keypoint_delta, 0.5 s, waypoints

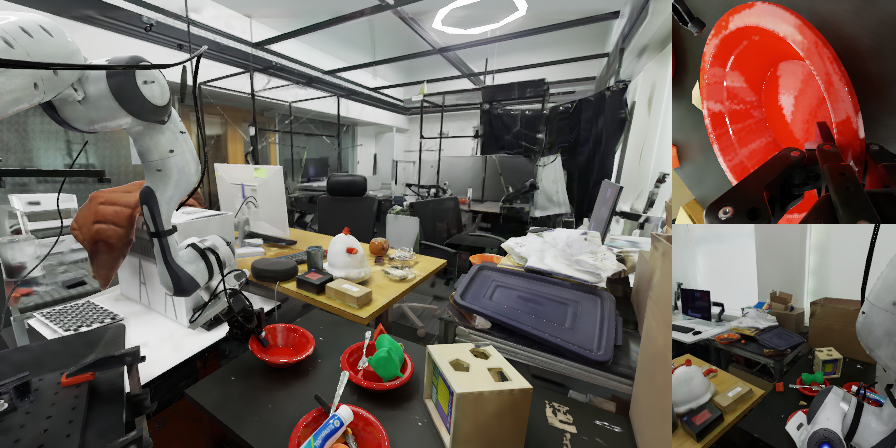R -208 494 748, 60 79 -13, -78 62 11, 13. Camera 533, 0 20 98, 100 1 0

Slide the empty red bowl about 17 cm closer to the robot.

R505511498501498506524484503
